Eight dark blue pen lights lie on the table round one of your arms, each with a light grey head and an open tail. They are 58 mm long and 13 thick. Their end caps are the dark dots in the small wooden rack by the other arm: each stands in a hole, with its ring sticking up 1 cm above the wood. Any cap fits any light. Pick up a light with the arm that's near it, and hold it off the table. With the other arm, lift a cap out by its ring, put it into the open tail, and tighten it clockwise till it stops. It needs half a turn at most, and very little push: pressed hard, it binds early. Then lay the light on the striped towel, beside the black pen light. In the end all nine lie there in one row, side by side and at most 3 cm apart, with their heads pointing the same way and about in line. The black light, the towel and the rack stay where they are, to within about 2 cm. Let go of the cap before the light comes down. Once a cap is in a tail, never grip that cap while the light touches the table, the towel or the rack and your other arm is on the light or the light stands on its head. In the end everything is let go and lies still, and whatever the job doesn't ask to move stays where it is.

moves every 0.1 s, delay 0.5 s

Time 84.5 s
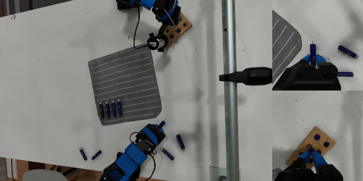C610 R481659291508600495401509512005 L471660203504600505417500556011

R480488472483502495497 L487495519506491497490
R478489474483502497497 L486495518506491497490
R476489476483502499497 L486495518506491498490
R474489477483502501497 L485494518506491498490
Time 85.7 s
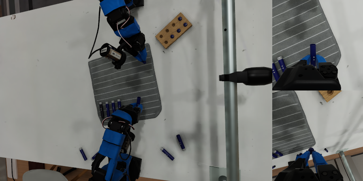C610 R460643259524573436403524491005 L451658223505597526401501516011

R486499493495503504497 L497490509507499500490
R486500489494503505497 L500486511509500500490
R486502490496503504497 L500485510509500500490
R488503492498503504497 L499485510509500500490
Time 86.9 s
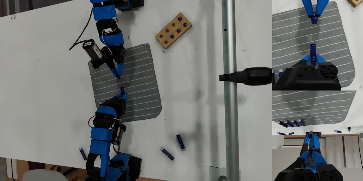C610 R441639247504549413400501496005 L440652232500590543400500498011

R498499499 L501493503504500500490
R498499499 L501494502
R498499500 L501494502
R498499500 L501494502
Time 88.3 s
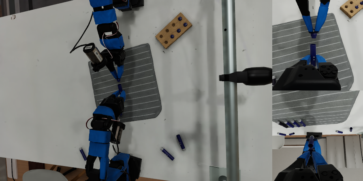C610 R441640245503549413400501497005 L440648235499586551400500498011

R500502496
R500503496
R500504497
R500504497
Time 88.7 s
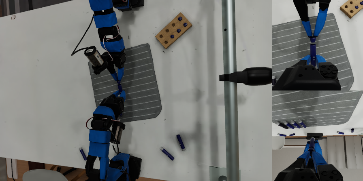C610 R440642243502549413400501498005 L440648235499586551400500498011

R500502497
R500501499
R500500498500504492497 L500498501
R500499498500508485497
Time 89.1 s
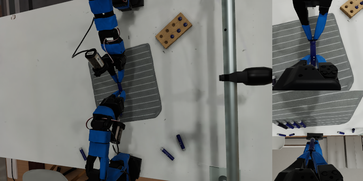C610 R440643242502549413400501498005 L440648234499586551400500498011

R500499498500510483497
R500498498500510483497
R499498498500510483497
R499498498500510483497
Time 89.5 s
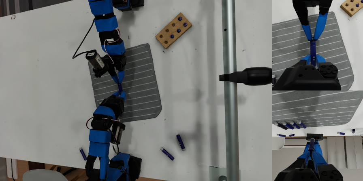C610 R440643241502549413400502499005 L440649234499587550400500498011

R499498498499510483497
R499498497499510483497
R499498498500510483497
R499498498500510483497
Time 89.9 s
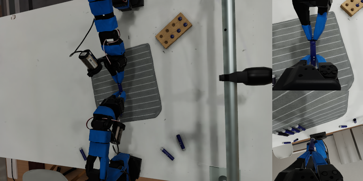C610 R440642241502549413404526512005 L440649234499587550400500498011

R499498498500510483497
R498497498499510483497
R498497497499510483497
R498498498499510482497
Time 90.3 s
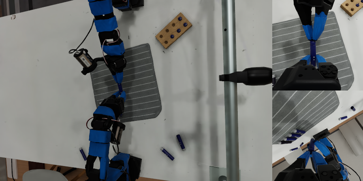C610 R440642240502548413416549525005 L440649234499587550400500498011

R498497498499510483497
R498498498499510483497
R498498499499510482497
R498498499500510483497
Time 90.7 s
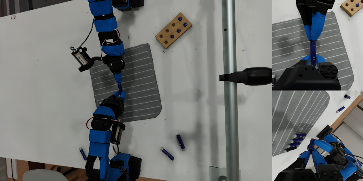C610 R439641240502548412436568536005 L440649234499587550400500498011

R498499499500510483497
R498498499499510483497
R498498499499510483497
R497499499499510483497
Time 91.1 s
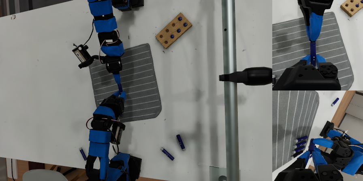C610 R438640239501548412461581544005 L440648234499587550400500498011

R497499499499510483497
R498499499499510483497
R497500500499511482497
R497500500499510482497
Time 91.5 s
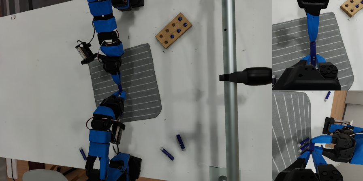C610 R437640239501548412490587548005 L440648234499586550400500498011

R498500500499510483497
R498501500500510483497
R498502501500510483497
R498501501499510483497
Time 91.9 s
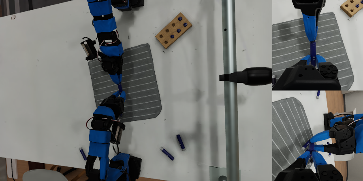C610 R436640239500549413519586548005 L440648234499586550400500498011

R498502501499510483497
R498501501499510482497
R498502501499510482497
R498502501499510483497
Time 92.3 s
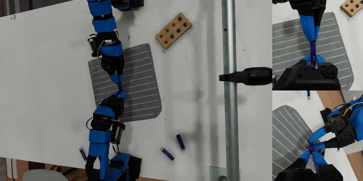C610 R435641239500549413547577543005 L440648234499586550400500498011

R500500500500500500497
R500500500500500500497
R499501500500503496497
R499500500500502497497
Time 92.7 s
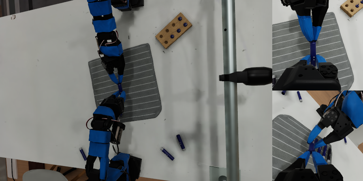C610 R435641240500549413570562535005 L440648234499586550400500498011

hold
hold
R499501501499505492497
R499502501499509485497
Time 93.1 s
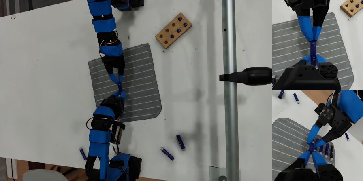C610 R434641240499549413576557532005 L440648234499586550400500498011

R499502501499510483497
R499502501499509484497
R499502501499509484497
R499502501499510483497
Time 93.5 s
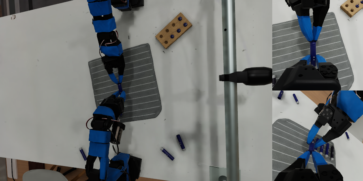C610 R434641240499549413579554530005 L440648234499586550400500498011

R500502501499509483497
R500502501499509484497
R500501502499506490514
R500500503499502497511
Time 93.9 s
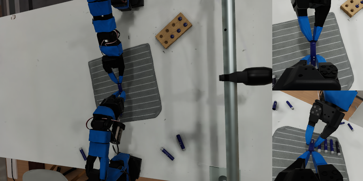C610 R434642240499549413592534518004 L440648234499586550400500498011

R502494512503497504508 L498507489494495497490
R505491520507493509500 L495513478489489495490
R509494517507490510500 L493516479485486494490
R511500512507490509500 L492515485483485495490
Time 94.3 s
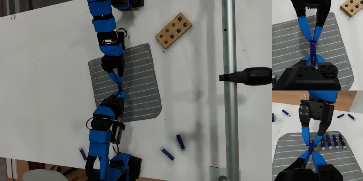C610 R434643240499550413599512506005 L440648234499586550400500498011

R514501508507489508500 L493509489485485495490
R515500504505489507500 L493508489486485495490
R515501503504488508500 L493509489486485496490
R515502504505488508500 L493509488485485496490
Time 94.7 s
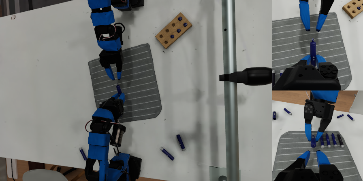C610 R434639244499552414598518510014 L439648231499588548401504490011

R515504505506488507500 L493509488485485496490
R515507506507487508500 L493508488486485497490
R515506506506487508500 L496507491491469495490
R515504506506488507500 L499505494495452493490
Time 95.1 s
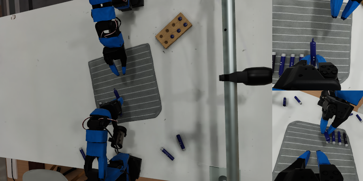C610 R438641248504560420592528526014 L436651228498595532406509468011

R514504506505487507500 L500505494496450493490
R513504506505487508500 L500506494496451493490
R513505507506487507500 L501505495497451493490
R513505508506487507500 L502504495497451493490
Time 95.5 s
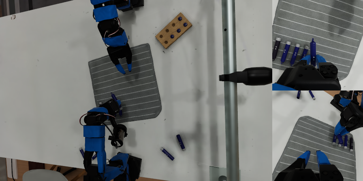C610 R443642250510566426583536543014 L434652225498598518419509443011

R513506509506487507500 L502504494497451493490
R512505508505487507500 L501505494497451493490
R512506509505487507500 L501505494496452493490
R512506509505487507500 L501505494496451493490
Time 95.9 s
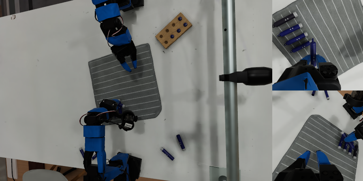C610 R448643252514571431570542558014 L432652225498599516484515403011

R511505509506486508500 L502505495496451493490
R511505509505486508500 L502505496497450493490
R511505509505487507500 L498507494496466495490
R511505509505487507500 L495509492496481497490
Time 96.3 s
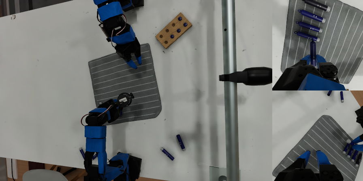C610 R452644254517577438555545571014 L432652224499599516558514420011

R511505509504487507500 L494511489495484498490
R510505510505486507500 L493513486493483498490
R510505510505486507500 L493514486492483498490
R510505509505487506500 L494515485491484498490
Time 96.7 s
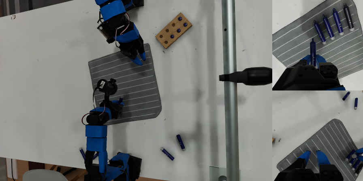C610 R456646257519582446536546581014 L433652224499599517597505478011

R509505509504487506500 L499519488490487498490
R508504508504488505500 L503521491490490498490
R507504507504491504500 L504518493491493499490
R506503507503491504500 L503514494494497499490
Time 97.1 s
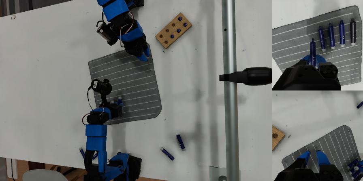C610 R460647261520586453516544588014 L431655222499599512600501502011

R506503508503490504500 L503513494495501500490
R506504507503491504500 L503512493495501500490
R504503505503494503500 L502510493495500500490
R504503506503493503500 L502510492495501500490
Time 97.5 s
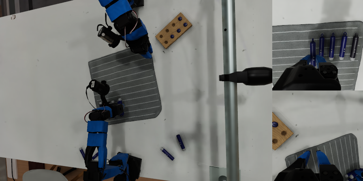C610 R463649263520589460499541591014 L430661219499600504598500520011

R506503507503491504500 L503511493495501500490
R506504508504490505500 L503511492495500500490
R504503506503493503500 L502509493496500500490
R502502504502497501500 L501507493495500500490
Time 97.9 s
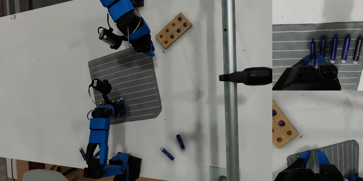C610 R465649265520591464487539591014 L430664219500600503598500521011

R501502503 L501505492495500500490
R501502503 L502505493496500500490
R501501503 L502504493496500500490
R501501503 L501505493495500500490
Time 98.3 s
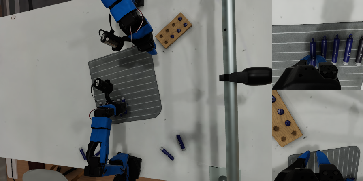C610 R466650267519593468477536590014 L430666219500600503598500521011

R501502502 L501503496
L501502497
hold
hold
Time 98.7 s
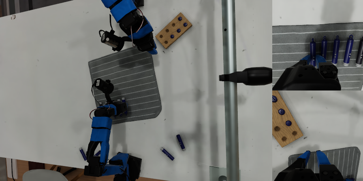C610 R467650267519593468476536590014 L431666219500600502598500521011

hold
R501500502501497501500 L507495501500504500514
R503502504502494502500 L513488503501507500513
R504502504501493502500 L503478502501498500510
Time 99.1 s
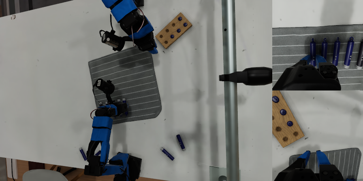C610 R467650267519593469475535590014 L431667218500600500598500521011

R504502504501493503500 L490470501502487500500
R504501504502493503500 L481481497502482500500
R504501504502493503500 L474494494501481500500
R504501503501493502500 L474498491500481500500
R504502504501493502500 L475497490500480500500
